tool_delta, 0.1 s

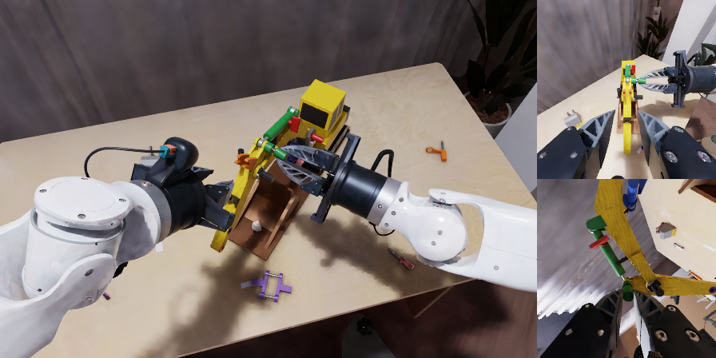R 28 544 388, -85 -1 53, -38 71 -59, 14. L -73 504 314, 40 64 66, 86 0 -51, 32. Camera 819, 0 84 54, 100 0 0

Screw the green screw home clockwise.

R502499500500500501486 L500500500500500500501
